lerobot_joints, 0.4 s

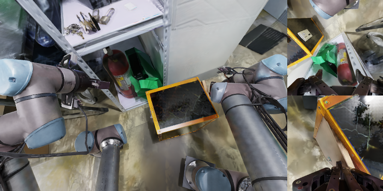R joints -83 -84 -121 -63 114 18, 421 -285 375, 0 40 -92, 17 90 40, 0. L joints -60 -34 -115 -96 75 29, 262 230 606, 49 -2 -87, 3 100 -1, 88. Camera 58 -90 1048, 37 23 -90, 26 -96 -14
{"right_j1.pos": -82.8, "right_j2.pos": -83.8, "right_j3.pos": -121.1, "right_j4.pos": -62.6, "right_j5.pos": 113.9, "right_j6.pos": 17.9, "right_grip.pos": 0, "left_j1.pos": -60.2, "left_j2.pos": -34.3, "left_j3.pos": -115.0, "left_j4.pos": -95.6, "left_j5.pos": 75.5, "left_j6.pos": 28.8, "left_grip.pos": 100}

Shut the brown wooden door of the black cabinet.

{"right_j1.pos": -80.7, "right_j2.pos": -83.6, "right_j3.pos": -121.9, "right_j4.pos": -62.2, "right_j5.pos": 114.9, "right_j6.pos": 18.4, "right_grip.pos": 0, "left_j1.pos": -60.2, "left_j2.pos": -34.3, "left_j3.pos": -115.0, "left_j4.pos": -95.6, "left_j5.pos": 75.5, "left_j6.pos": 28.8, "left_grip.pos": 100}
